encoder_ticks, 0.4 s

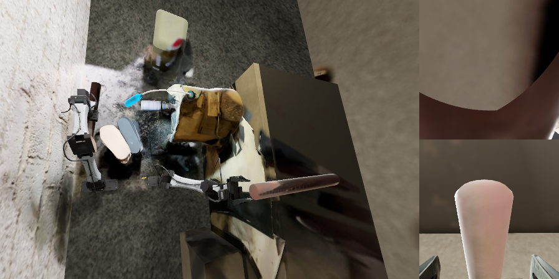R joints -106 81 96 62 -4 16, -60 -443 742, 0 -24 97, -100 0 0, 71. L joints 8 133 122 -84 -1 12, 427 257 85, -9 1 -100, -7 -100 0, 55. Camera 13 -28 1336, 21 -40 -89, -8 -92 39
841,2969,3144,2748,2005,2227,71,2138,3565,3436,1095,2038,2182,55

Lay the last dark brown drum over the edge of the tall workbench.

975,2826,2966,2798,2004,2274,86,2142,3532,3427,1084,2040,2186,15
